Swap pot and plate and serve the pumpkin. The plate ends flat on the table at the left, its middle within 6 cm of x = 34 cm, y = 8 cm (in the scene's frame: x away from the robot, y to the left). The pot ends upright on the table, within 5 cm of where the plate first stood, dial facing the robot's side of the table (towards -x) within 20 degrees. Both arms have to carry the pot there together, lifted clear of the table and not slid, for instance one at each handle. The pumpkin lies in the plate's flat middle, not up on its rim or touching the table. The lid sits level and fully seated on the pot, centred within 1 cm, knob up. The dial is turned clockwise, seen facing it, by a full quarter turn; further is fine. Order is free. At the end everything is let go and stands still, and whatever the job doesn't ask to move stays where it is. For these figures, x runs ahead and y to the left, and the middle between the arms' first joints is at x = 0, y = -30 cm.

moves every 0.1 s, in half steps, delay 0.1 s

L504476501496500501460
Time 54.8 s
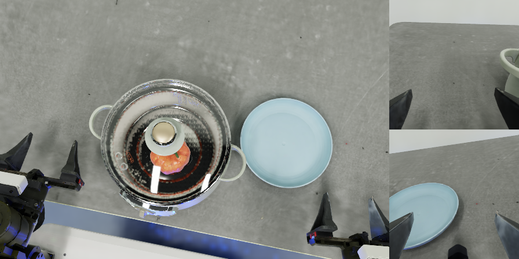C576 R568674265505526596598518490088 L430671291517523596598494484088

L506452501492500499460
L522442464485500497460
L537456426476500492475
L536500408464490502488
L509510439479482510500
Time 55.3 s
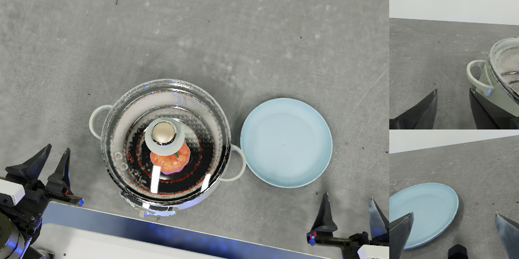C576 R568674265505526596598518490088 L442661279526537589597487477031

L500514443487476519500
L505498459496480509500
L522502443502486510500
L543512421500492510500
L555522411512508500500
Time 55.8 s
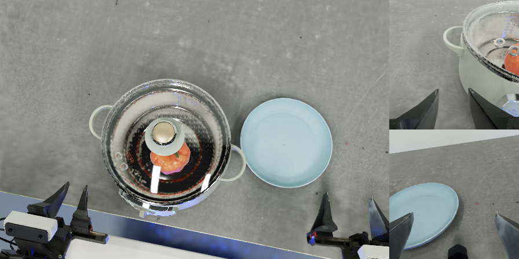C576 R568674265505526596598518490088 L450665263514546588598504482031

L561526412521522484500
L565526419526534477500
L567524423530540476500
L559518465523530482500
L548514506514518489500
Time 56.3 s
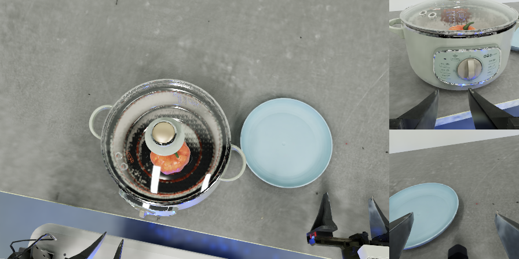C576 R568674265505526596598518490088 L465673244541527587591496458031

L525504514510510498500
L511498504511506504500
L501496504509502506500
L499494504507502507500
L499494504507502505500
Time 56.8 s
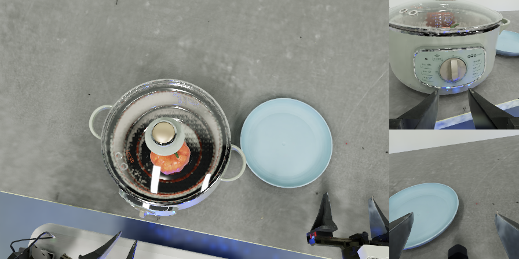C576 R568674265505526596598518490088 L469674245545524586589494455031

L499494504507502505500
L499494504505502505500
L498496502
hold
hold
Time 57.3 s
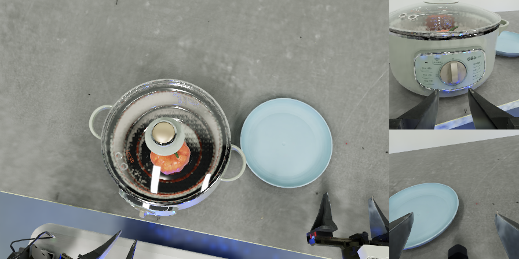C576 R568674265505526596598518490088 L469673246545523586589497454031

hold
hold
L508506513
L519512527502498500500
L528514531
L530512529
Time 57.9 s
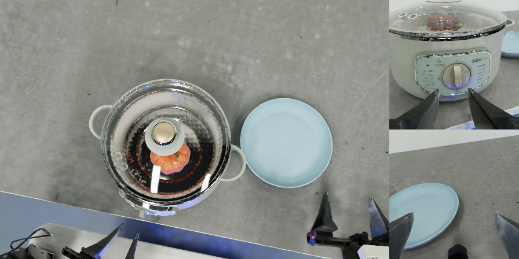C576 R568674265505526596598518490088 L470675251543523587590497456031

L527508526
L526506522
L520500511
L516498499
L508498497
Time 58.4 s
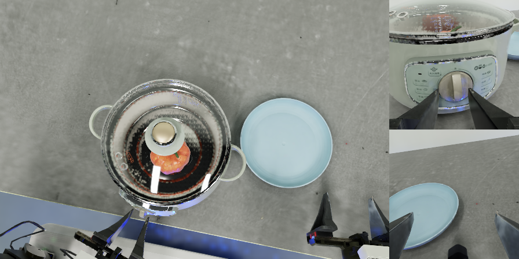C576 R568674265505526596598518490088 L474677255544522587589499455031

L506500497
L506500497
L506500497
L504500499
hold
hold
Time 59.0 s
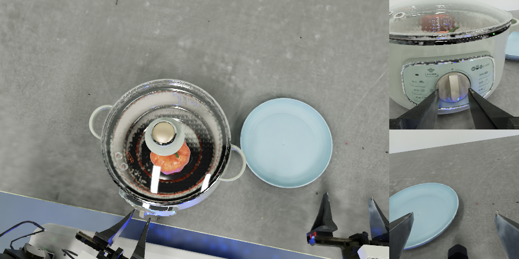C576 R568674265505526596598518490088 L474676255544522587589497455031

hold
hold
L500500500500500500495
L500500498498500500495
L500500498498500500494
L502500500500500500494
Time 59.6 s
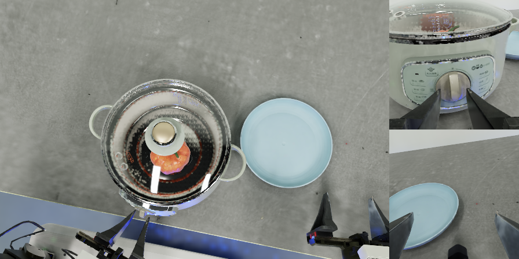C576 R568674265505526596598518490088 L474677255544523587589498455025

L502498500509506515494
L502498500516510530494
L498500500531518559494
L500500500541524582494
L500502500551530601494
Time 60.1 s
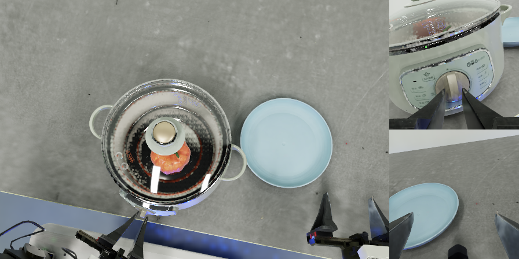C576 R568674265505526596598518490088 L474677255546522586579534449016

L502502498557532612494
L502502498560534615495
L502502500558534618507
L502502500557534614500
L502504500555532610500
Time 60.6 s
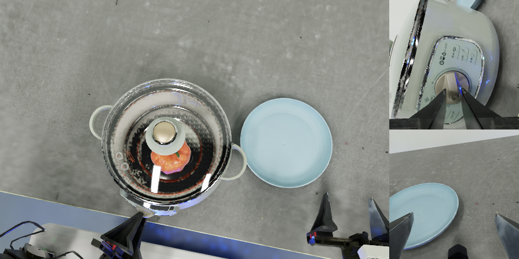C576 R568674265505526596598518490088 L474677255547524585505596471015

L500504500542526588500
L500506498533520569500
L500506500517510540500
L500506500505504517500
L500506500499502506500
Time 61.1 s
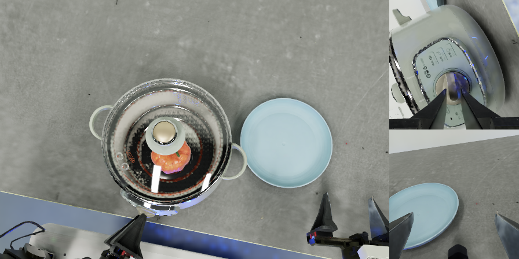C576 R568674265505526596598518490088 L474677255547525585459591497014

L500506500
L500506500
L500506500
L500506500
L500506500
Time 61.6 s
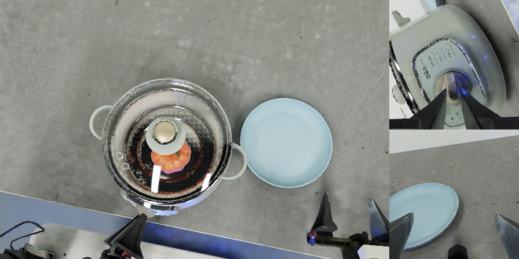C576 R568674265505526596598518490088 L474677255547525585458591497014

L498506500
L498504500
L498504500
L498504500
L498504500
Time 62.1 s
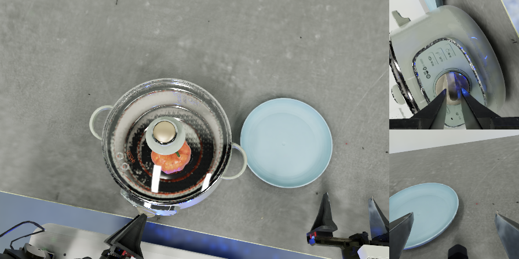C576 R568674265505526596598518490088 L474677255547525585458591496014

R508494501500504500500 L498504500500500502514
R516486499498508500500 L500504500500500502512
R536480498498516500500 L491494475498498500506
R552470497500524498500 L483482450
R560464493502528498500 L481454463473488495500
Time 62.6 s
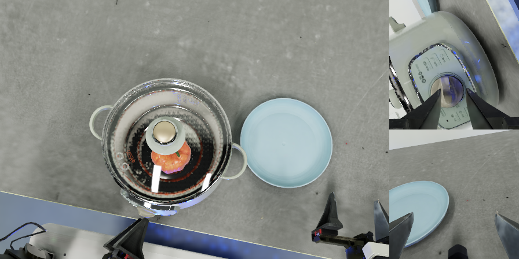C576 R574674264514530594596518480088 L473678250547530583454589494026

R563466491502530500500 L491428483448480491500
R563470487502530500500 L542432494434478494500
R558472485502528498500 L576450505436482507500
R541472489502520498500 L615466508439488509500
R529474491504514497500 L632474513443492510500
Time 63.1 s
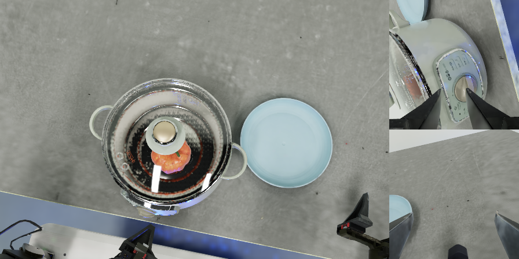C576 R587672262535532588590517459088 L484666249530570565462571441026

R515476495504508497500 L636496524455494508500
R506478499 L632514535467496506500
R504476501 L626530544480498504500
R504476501 L625536550490500500500
R504476501 L619540552496500499500
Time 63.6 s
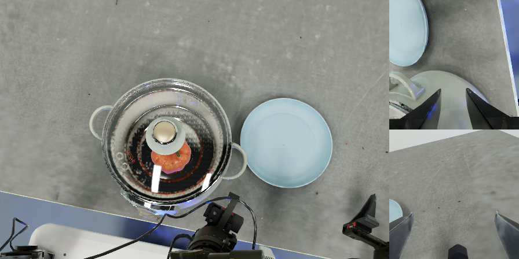C576 R589672261537532587588517456088 L515672257522588543462548421026

R502474502 L615540552496500499500
R502484500 L581540542
R502492500 L547542534
R500496500 L524522518
L518502509506502497500
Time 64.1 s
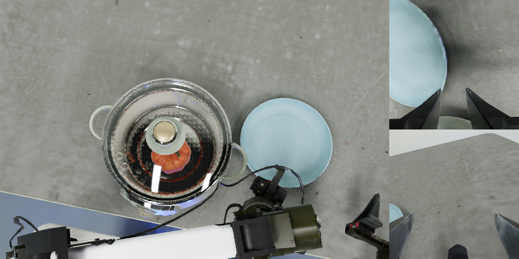C576 R589670261538530587588517456088 L530683266520590539463544418026

L513492504506502497500
L511494502
L509494503
L509494503
L507496503
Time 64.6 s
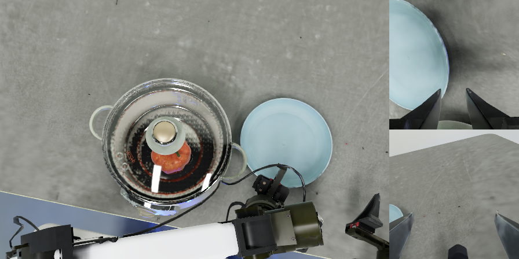C576 R589670261538530587588516456088 L531682266522589539463545419026

L505498503
hold
hold
hold
L508520511
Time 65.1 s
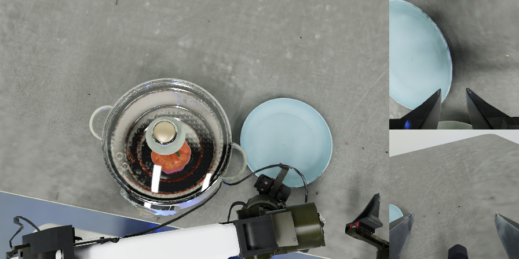C576 R589669261538530587588516456088 L532682267522589541463546419026

L518542521
L517554525
L515550526
L514546522
L509546519
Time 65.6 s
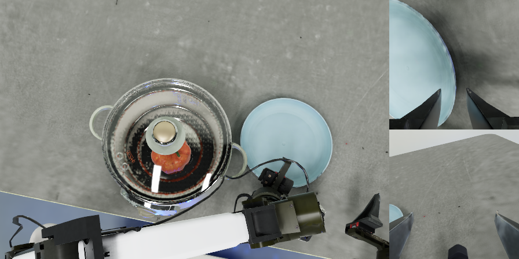C576 R589669261538530587588516456088 L536692272522588542463547420026

L504528509
L500512502
L500504498
L498504498
L498504498
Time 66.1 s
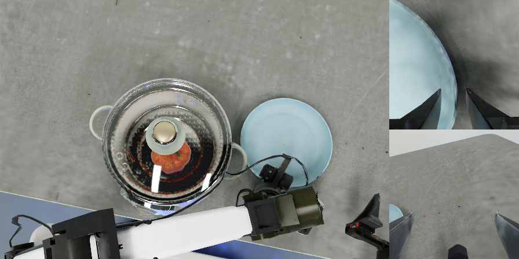C576 R589669261538530587588516456088 L537695273522588542463547420026

L498504498
L498504498
hold
hold
hold
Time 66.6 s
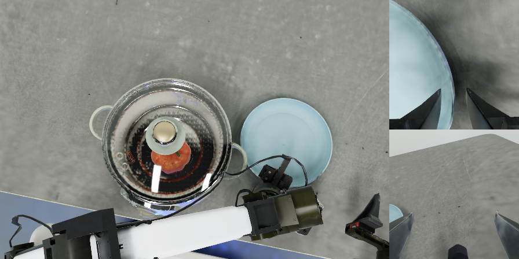C576 R589669261538530587588516456088 L536696273522589541462546420026

hold
R500498500500500500484 L500500500500502500473
R500498500500500500484 L500500500500502500473
R500500500500500500492 L500498500500500500488
L498502498498500500495
L498502498498500500495
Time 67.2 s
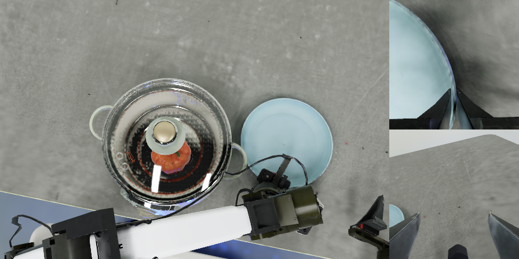C576 R589669261538530588588516456073 L537696274523588541463547420005

L498500498498500500495
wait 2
L498476498
L498452500
L506412511
L512384522
L512364534506500497496
